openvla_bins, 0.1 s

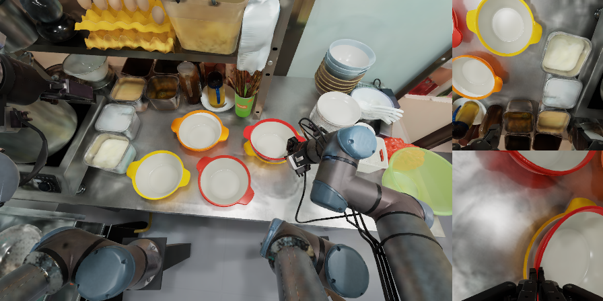R 239 23 697, -16 14 98, -41 -91 6, 3. L -363 -124 440, 0 -5 100, -100 1 0, 87. Camera 769, 0 -44 -90

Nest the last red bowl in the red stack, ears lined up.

127 127 123 128 128 128 0 128 128 128 128 128 128 253
